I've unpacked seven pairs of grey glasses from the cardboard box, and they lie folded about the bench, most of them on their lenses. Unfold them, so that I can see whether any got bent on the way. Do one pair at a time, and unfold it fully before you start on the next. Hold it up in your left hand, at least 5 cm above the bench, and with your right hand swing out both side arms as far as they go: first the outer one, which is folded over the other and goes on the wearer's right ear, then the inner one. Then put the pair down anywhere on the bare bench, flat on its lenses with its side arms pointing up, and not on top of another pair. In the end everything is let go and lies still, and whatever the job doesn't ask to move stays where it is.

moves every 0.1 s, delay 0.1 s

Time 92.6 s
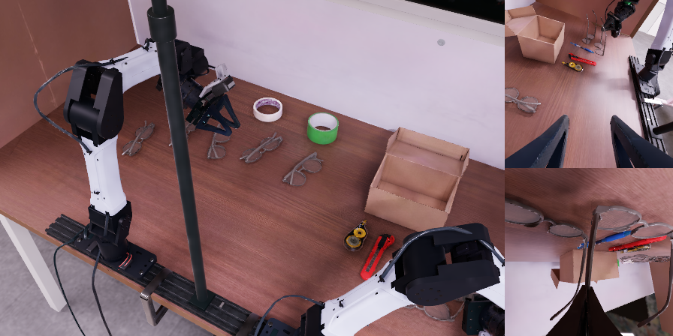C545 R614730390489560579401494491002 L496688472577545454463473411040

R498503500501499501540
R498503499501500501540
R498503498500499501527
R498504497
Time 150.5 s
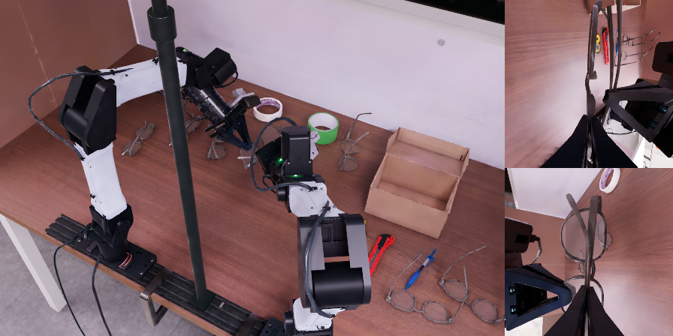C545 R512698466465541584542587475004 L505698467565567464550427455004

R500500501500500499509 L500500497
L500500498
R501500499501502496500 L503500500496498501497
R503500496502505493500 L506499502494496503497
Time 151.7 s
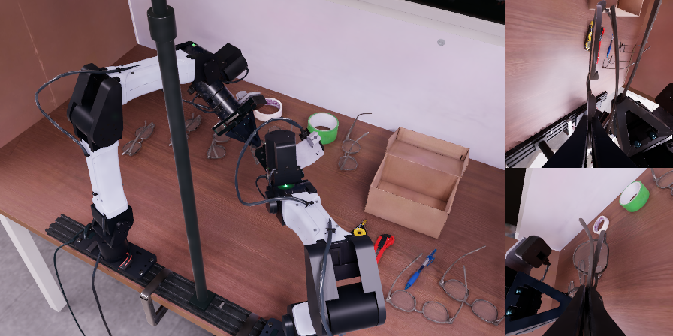C545 R521689462502530595555579473005 L511693465565564459564425484004

R511487496509512472496 L513502507470476517497
R509493498506511472497 L514501506473480515498
R506496498504509474497 L513500505477483513498
R504501499502508476497 L513501506480486511498
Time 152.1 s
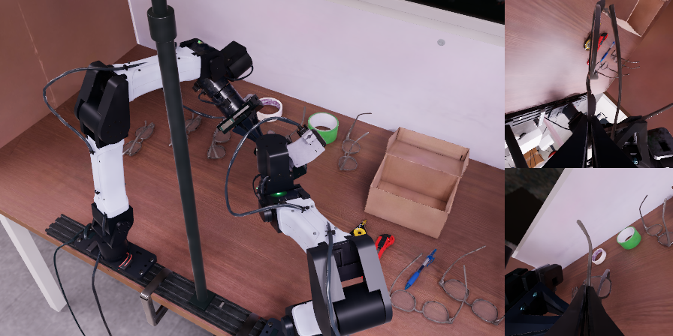C545 R526682462522514597567570475004 L513692466565562456574436519003

R501505499500505481497 L511502506485489509498
R499509500498504484497 L510503506489492508498
R498509500497501489521 L504502504493494505498
R497507500497499493521 L500502502497496504498
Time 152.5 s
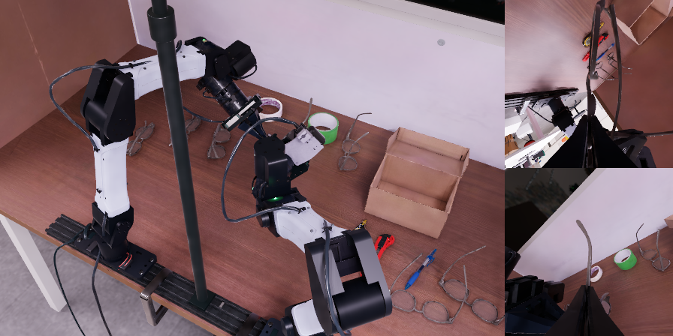C545 R528679462529505596574563474009 L515692466565561454576444533003

R496508500497498496515 L500503501498498502498
R496507500498498497500 L500502501
R494508496497499497500 L503503503
R492509492496500496500 L506504504
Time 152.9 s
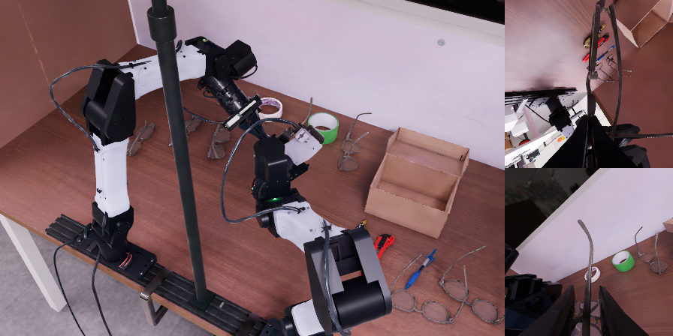C545 R528679461529506596575561474024 L515692466565561455576445535003

R490509483498499499500 L504501510502500499498
R490509476499498501500 L502499515505500498498
R496513482501495508500 L499494521511501494498
R500515492503491515500 L498489526518503491498
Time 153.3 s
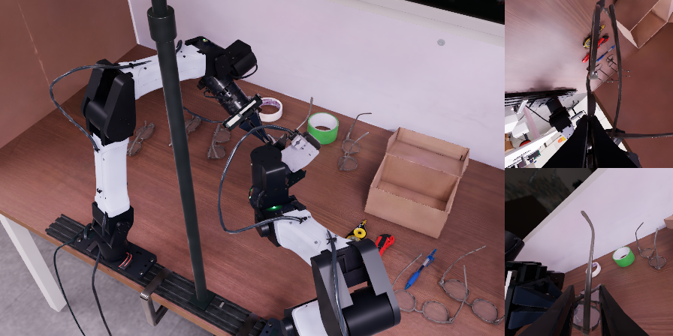C545 R526680455526505597575562477024 L515692467565562456576443533003

R499521501502488519500 L494487527521505489498
R497522505502485521500 L492485524523506488498
R493524507501483522500 L492484517522509487498
R491526508500481522500 L491487510520511487498
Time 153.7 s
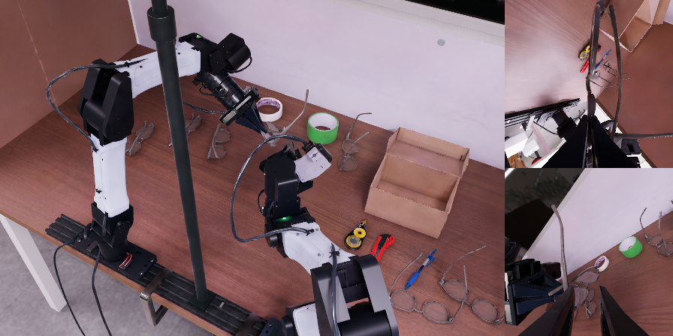C545 R529685456516505599563576486024 L513690474570562465570431518003

R488525508499480523510 L491490502519513487498
R487525507499480523510 L492492498518514487498
R486520505499479523505 L494492491517517486498
R487517504498480523500 L496492486516518486498
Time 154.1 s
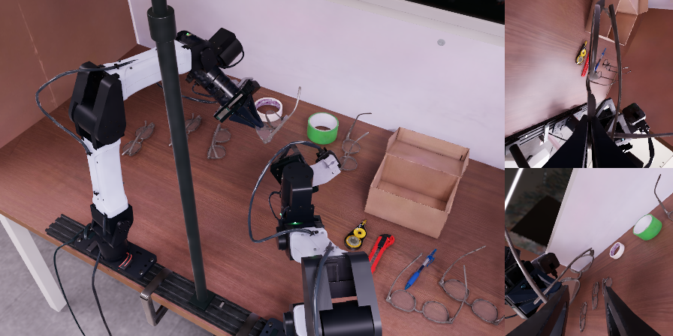C545 R529689458499503600546589498034 L511687473572561467563422496003

R487511502499479523500 L497493485516519486498
R488507500499479523500 L499494484516519486498
R488502498499479522500 L500495484516519486498
R488497497500479522500 L500496483515519487498
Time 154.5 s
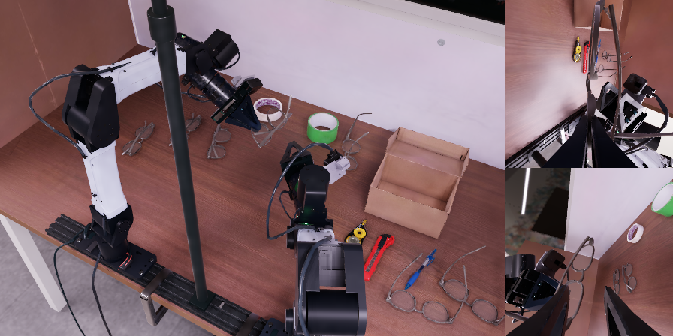C545 R529688459483497599525597507034 L510685469573558464551418474003

R487493500500481518500 L500497487512515489498
R487495503498484514500 L500498490509512491498
R488494505498487510500 L500498493507509493498
R492487507501490507500 L501498494505508494498
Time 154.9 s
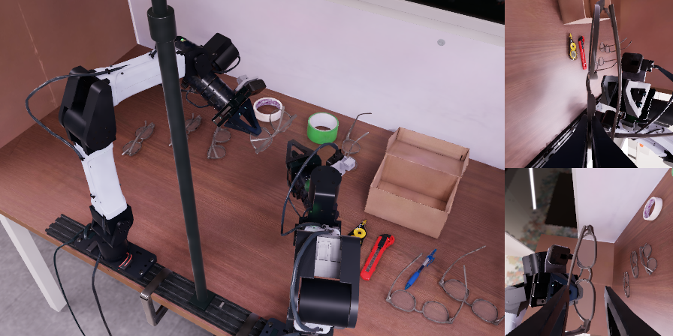C545 R526687459469494595508599509034 L510685466573556461542418460003

R494484508503493505500 L501498495504507495498
R496488507502495504500 L501498495502505496498
R496493508501497502500 L500498496501504497498
R495495510 L500498497500503497498
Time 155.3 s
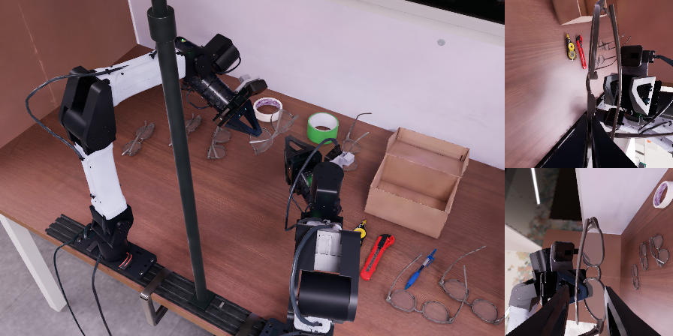C545 R525684460465491593503599511034 L510685465573556460538419455003

R494496512500499501500 L500498497500502497498
R495495511 L500499497500502498498
R494494508 L500498497
R496495507 L500498497
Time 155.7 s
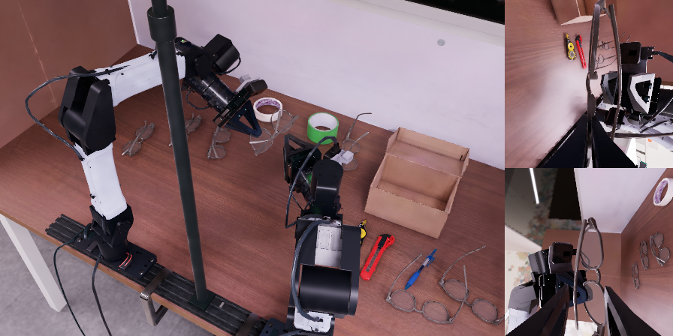C545 R524684461464492593503599510034 L510685465573556460537419455003

R497496507 L500498498
R497496507 L500498498
R497496507 L500498498
R497495507 L500498498
R497496507 L500498498
R497495507 L500498498
R497496507 L500498498
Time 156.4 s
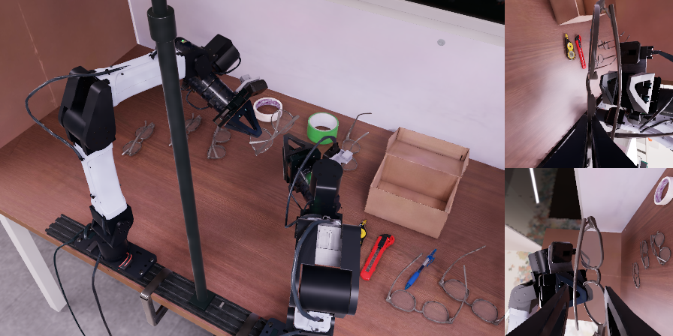C545 R524684461464492593502599510034 L511685465573555460536419454003

R498495507
R498496507
R497496507
R498496507
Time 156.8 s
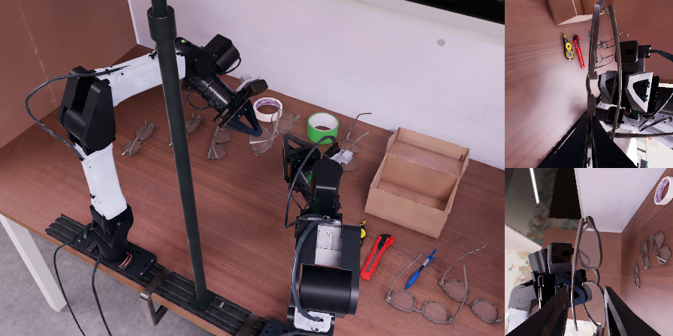C545 R524684461464492593502599510034 L511685464573555459535418454003

R498496506
R498496506
R496495508
R495494510499500501500 L500500501
R493491514499499502500
R493489516
R492490516499499502500
R492492516
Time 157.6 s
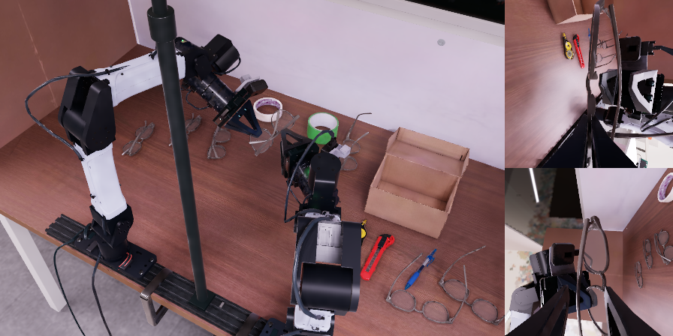C545 R522682464462492592501600509034 L510685464573555459535418454003

R491496514498500502500
R492500513497500502500
R493502511497500502500
R495501511
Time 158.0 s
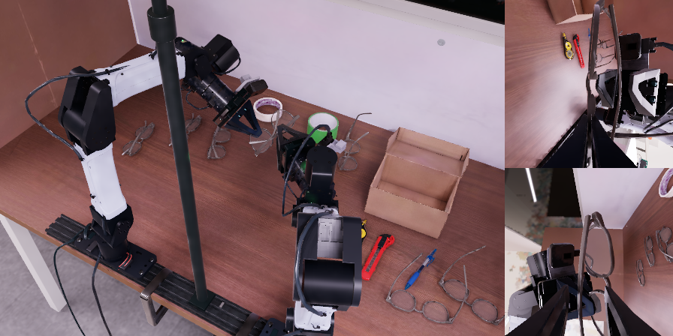C545 R520682466462494592499600506034 L510685464573555459535418454003

R497496507501500501466
R500491504502500500466
R500491504503500500490
R499494504 L502498499
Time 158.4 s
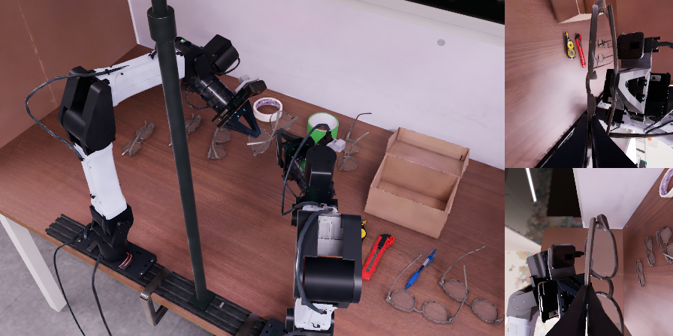C545 R520682466462493592500600507003 L510685465573556459537419455004

R498494504 L502498499
R498494504 L502498500
R497494502499498502498 L500501501503502497498
R496493499498497504498 L498504502505503495497
R496492495496495506498 L495510502511506491498
R494492491494492508498 L493515501515509489498
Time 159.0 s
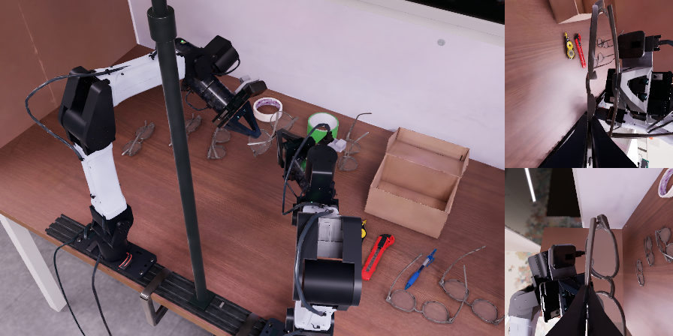C545 R521682465461495592500600505003 L510687464573554459533419451004

R493491488493491509498 L491517500519510488498
R492491486493490510498 L491517501521511487498
R491491485492490510498 L490518502521511487498
R490493485492489510498 L490518502522511487498
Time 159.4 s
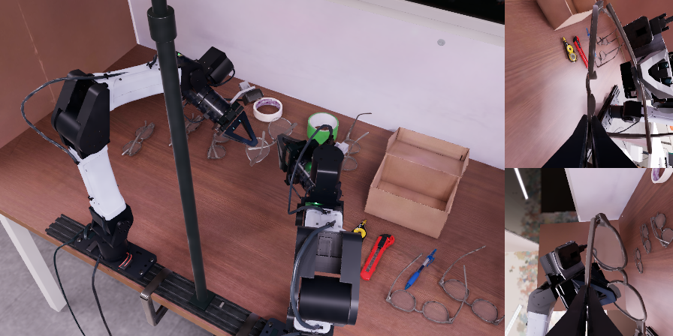C545 R520682460455500589493600497003 L508692463575552460516426435003

R490493484492489510498 L491518503522511487498
R489494484491489510498 L491517503522511487498
R488496483491489510498 L491517504522511487498
R488497484491488509498 L491517504523511487498
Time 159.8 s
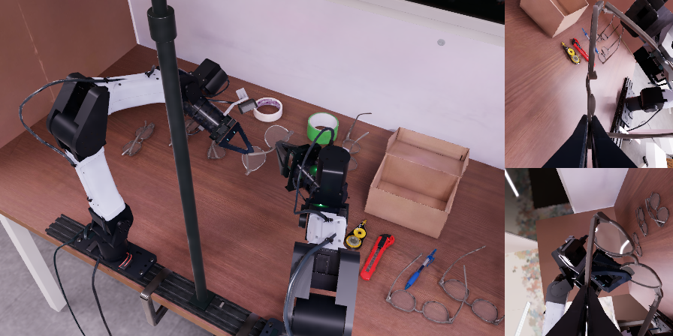C545 R519682455448504585487598487003 L506698462577549460498439421003

R487498483490488509498 L492517504523511487498
R487499483490488509498 L493516502522511488498
R488498488493490507498 L494511503517508491498
R488499490494491506498 L495510503516507493498
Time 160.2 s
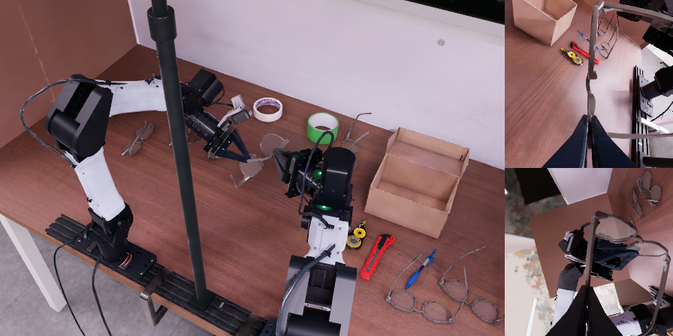C545 R517682450441507580482596478003 L504703462579547460482456412003

R489500491494492506498 L496510502514506493498
R490500492494493505498 L497509501512506494498
R491501494494493505498 L497509500510505495498
R492501494494494504498 L497508500510504496498
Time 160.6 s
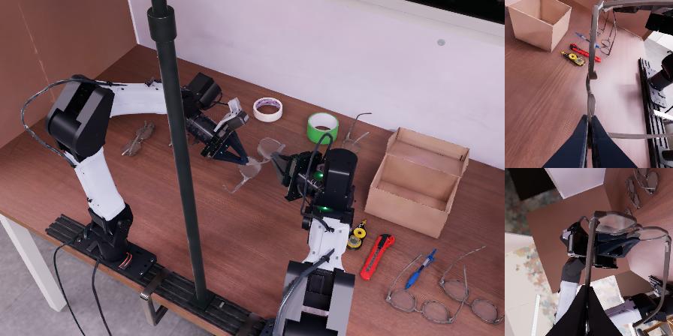C545 R516683447438508578480595475003 L503705462579546460474467409003

R494500499496496503498 L498505500505502499498
R495497501499497502498 L500501501504500500498
R496496503500498502498 L500499502504500500498
R496496503500498502498 L500499503504500500497
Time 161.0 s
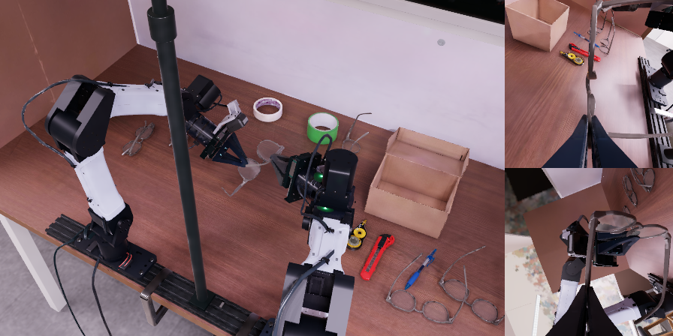C545 R516683447437509577480594473003 L503706461579545460474466410004

R497496503500498502498 L500499504504500500497
R497497503499498502498 L500499504504500500497
R497497502 L500499503504500500497
R497497502 L500499503504500500497
R496497502 L500499504504500500497
R496497502499498502498 L500500504504500500497
R497497502 L500500504504500500497
R497497502 L500500503504500500497
R497497502 L500499503504500500498
R496497502 L500500503504500500497
R496497502 L500500504504500500497
R497497502 L500500503504500500497
R497497502 L500500503504500500497
R497497502 L500500504504500500497
R498499501 L500500502503500500537
R499501499499499500498 L500501500501500500537
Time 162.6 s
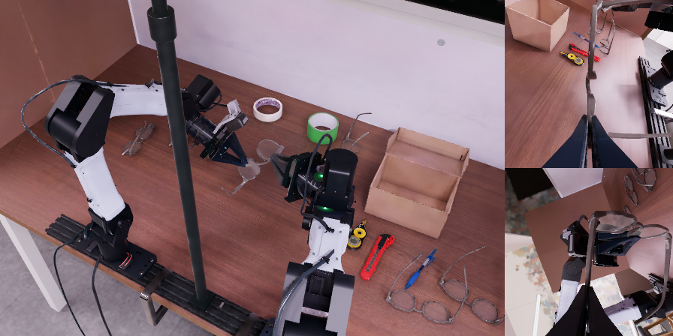C545 R516683447437509577479594472003 L503705461580545460473466410018

L500501500501500500522
hold
R498497501502499498498 L497501503
R498495502503499499498 L495501506501500501500
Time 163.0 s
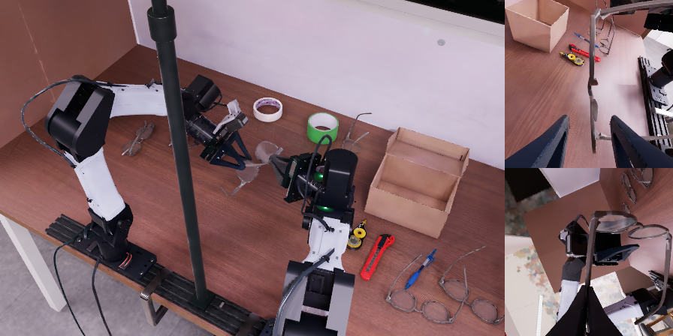C545 R515684447436509577478593471003 L503705461580545460473467410039

R500495502502500499498 L489498510
R501497502 L484494517500500501500
R504501502499501500498 L481492525501498502500
R508503503497502500498 L480493528503498504500
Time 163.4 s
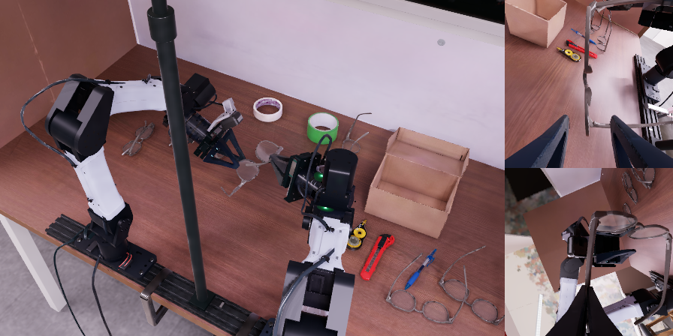C545 R515683447436509577479593472003 L498704463578547458474462411039

R515510502493505501498 L484495532501496508500
R522513502491507501498 L488499536500494512500
R527515501490509502498 L492506539497491517500
R528516499489509502498 L492511540495489521500
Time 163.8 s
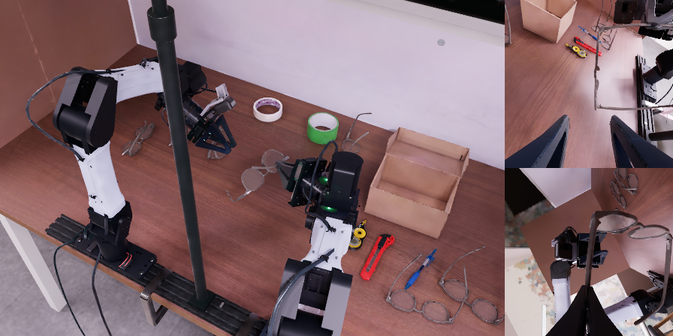C545 R521689446441517579473588461003 L494700471576552460481459411039

R529516497488510503498 L493514540494487524500
R529516496489510503498 L492516539493485525500
R528515495489510504498 L492518539492484526500
R527515493489510504498 L491519539492483526500
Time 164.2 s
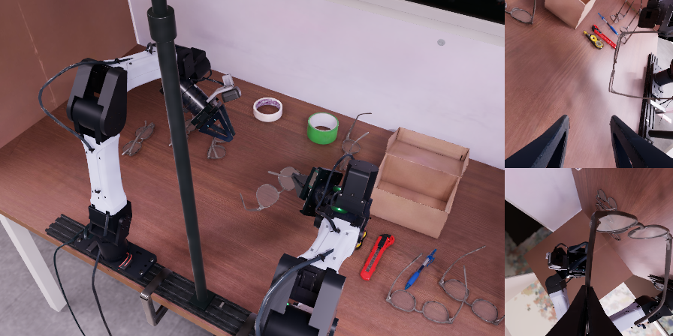C545 R529696444449527582462579451003 L494701481569562463496452412039

R525514491489510505498 L490520539493481526500
R524513490489510505498 L489520538493480526500
R523512488489510506498 L487519538494479526500
R522512487490510506498 L486520539494479525500
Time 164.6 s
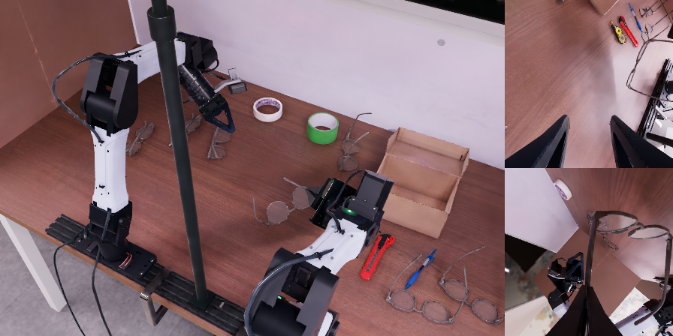C545 R537704439457538582447563443003 L493705492558575469522449417039

R521512486490510506498 L485521538495479525500
R519511485490510507498 L484521538495478525500
R517510484490510507498 L483521538496477525500
R516509484491510508498 L482521538497476524500
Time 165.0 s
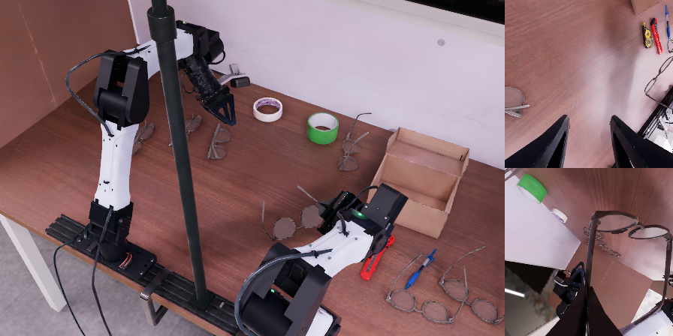C545 R543710432463546581433547443003 L492708502547585475546452425039

R514508483491510508498 L481521537498476524500
R512507483491509509498 L479521536498476524500
R510506483491509509498 L478521536499475524500
R510505483492509509498 L478521536501475523500
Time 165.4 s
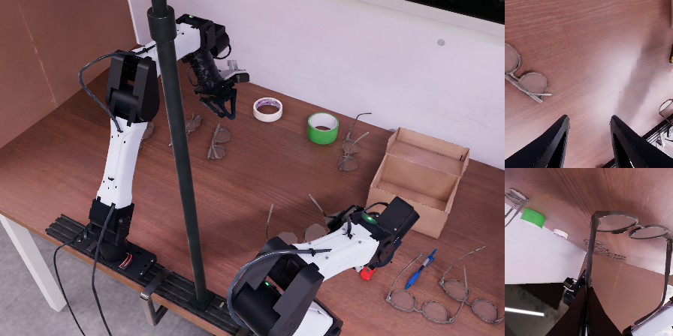C545 R546714425466553578421529446003 L489712511535592481567461437039

R508505483492510510498 L476521535502474523500
R507504483493510510498 L475521534502474523500
R504505482493510511498 L474521534503474523500
R502505482493510512498 L474522534503474522500
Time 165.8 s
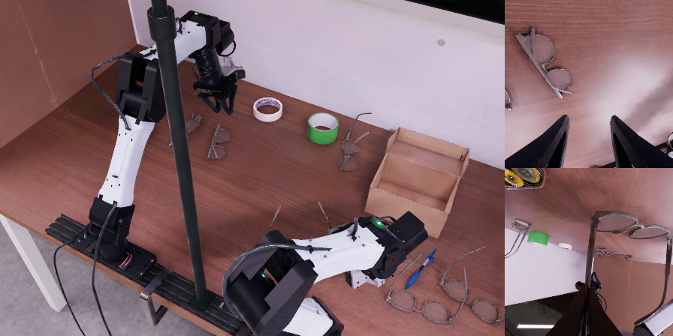C545 R547717418468557576411511455003 L486715520522597488584475452039

R498510482493510514498 L473523533504474522500
R495515482493509515498 L473524533505474521500
R495514488495506511498 L476520525504479517500
R494519491497503507498 L480519520504484513500
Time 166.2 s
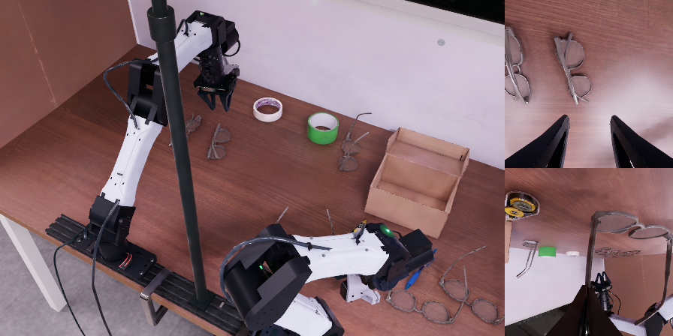C545 R547719413469558575406495465003 L483720528509599494595489469040

R494522494498502505498 L483517517503488510500
R494524494498502505498 L485516516503490508500
R495521495499501504498 L487518516502491508500
R496518495499501504498 L487517514502492507500
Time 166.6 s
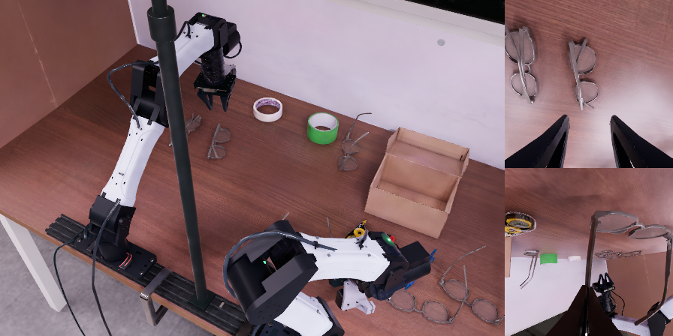C545 R547724412469558575406491468003 L482721530506600497597493475040

R496513496 L487515511501493507500
R496512498500500501498 L486516508500494507500
R497512498 L485518506499494507500
R495511498 L485519506499495507500
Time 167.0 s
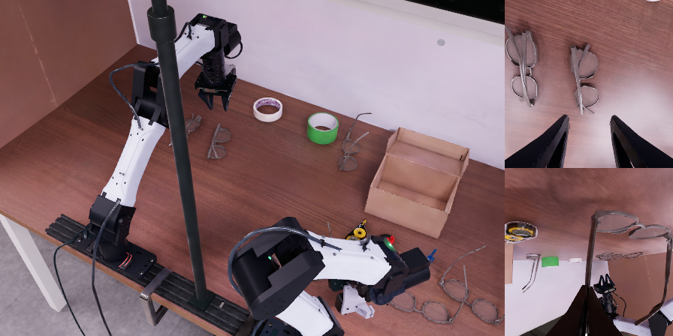C545 R547727412470558575405492468003 L482722532506600498597494477040

R494509497 L485516505499495507500
R495507498 L486511504499495506500
R495507498 L486509504499495506500
R495507497 L486509504499495506500
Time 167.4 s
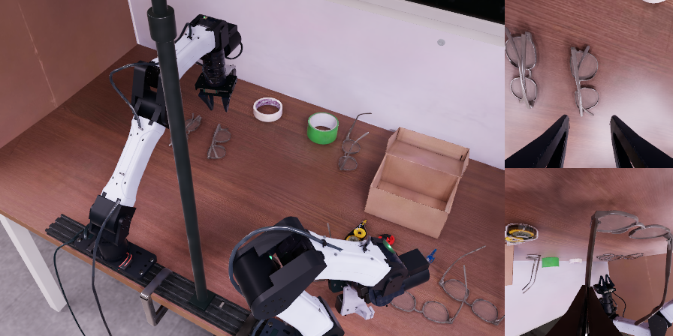C545 R547727412470558575405492468003 L482723532506600498597494477040

R494506497 L487509505500495506500
R494506497 L487509506500495506500
R494506497 L487510505500495506500
R494506497 L487509506500496505500
R494506497 L486509505500496506500
R496505498 L486509505500496506500
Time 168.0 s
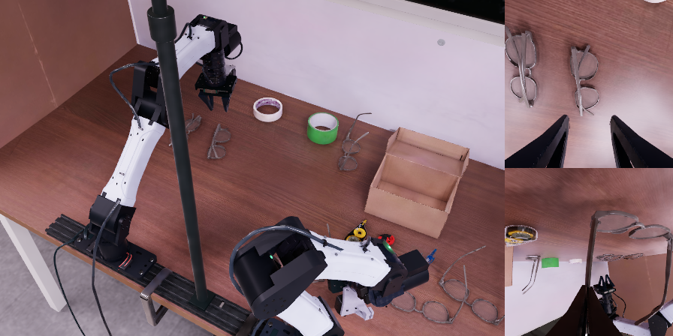C545 R547728411469558575406491468003 L482723532506600498597494478040

R497503499 L486509505500496506500
L486510505500496506500
L486509505500496506500
L488509504499496505500
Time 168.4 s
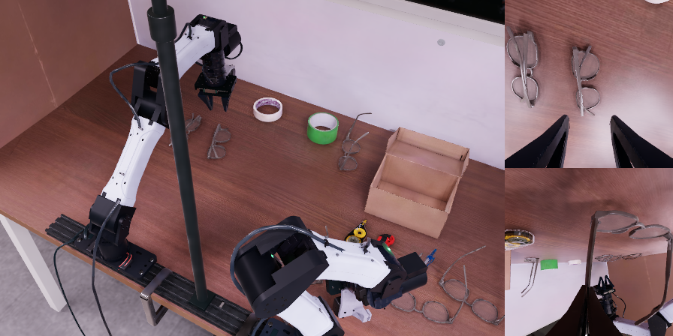C545 R546729411469558575406490468003 L481723532505600499598495479040

L490509503499496505500
L491509503499497504500
L491509504500497504500
L491509503499497504500
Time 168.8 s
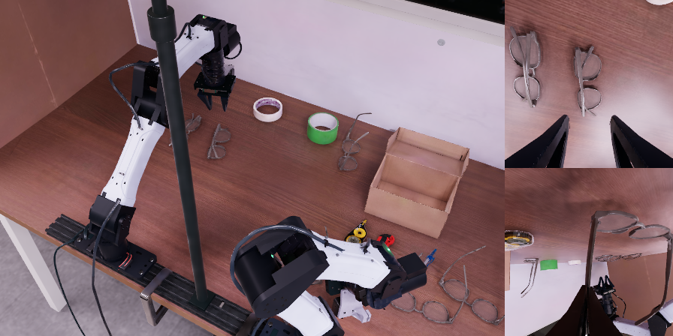C545 R546729411468558575406490468003 L481723532504600499598495479040

L490509502499497504500
L491509503499497504500
L490509502499497504500
L491509503499497504500
L491509502499497504500
L491509503499497504500
L491509503499497504500
R500502500 L495504502500498503500
R500503500 L499500501500500501500
R498506500500500499498
R498507501 L499501502
R497506500 L498502502
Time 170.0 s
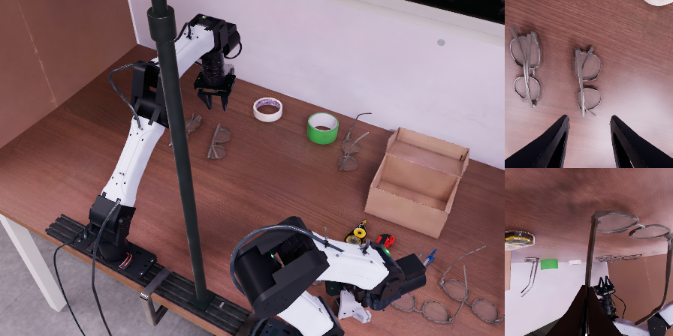C545 R546731411470558576406492468003 L481723532505600499598495479040

R498504500 L498503502
R499503499 L498503502
R501502499 L498503502
R500502499500500501540 L498503502
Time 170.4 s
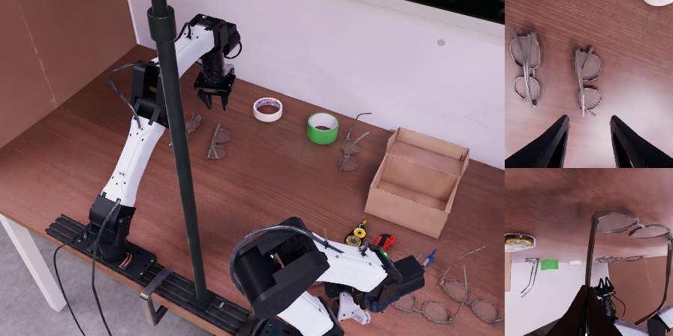C545 R546732411470558576405492468003 L481723532505600499598495479040

R500502500500500501540 L498503502
R500501500500500500526 L498503501
L498503502
L498503501
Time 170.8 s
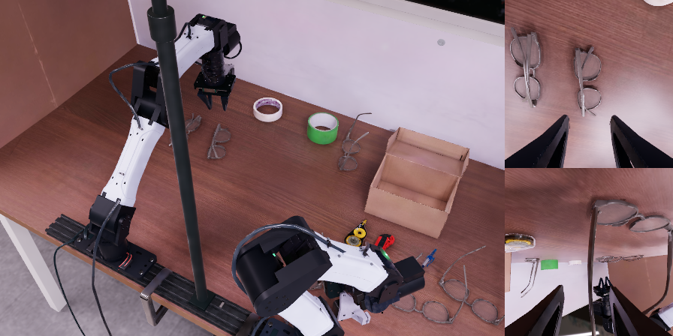C545 R546732411470558576406492468045 L481723532505600499598495479040

L498503501
R504499496498501499500 L494506502500498503500
R509497493497501498500 L491509503499497504500
R512493487496500497500 L491510502499497504500
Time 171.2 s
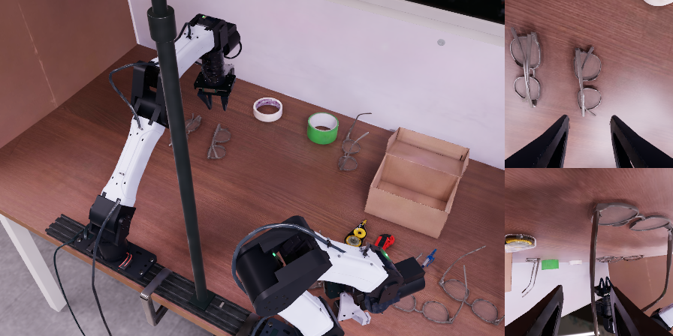C545 R546732410470558576405491470045 L481723532505600499598495479040

R516489482496499495500 L492509502499498504500
R517485480498497493500 L492510501498498504500
R516484479499495491500 L492510502499498504500
R516481478500494490500 L492511502500497504500
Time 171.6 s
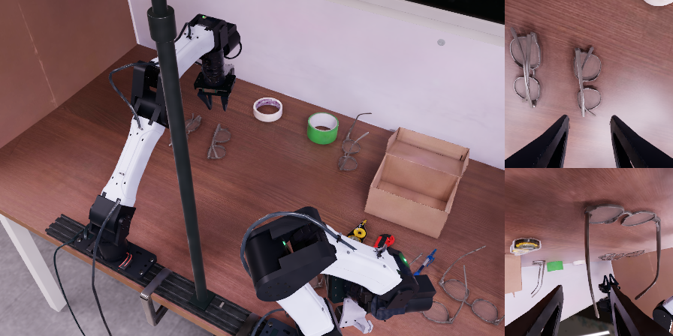C545 R548727404470558576405484474045 L481723532505600499598495479040

R515481479500493490500 L491511502500497504500
R513487484500493490500 L490509501500497504500
R509489486500493491500 L490507502501497504500
R506488487500495494500 L489509502501497504500
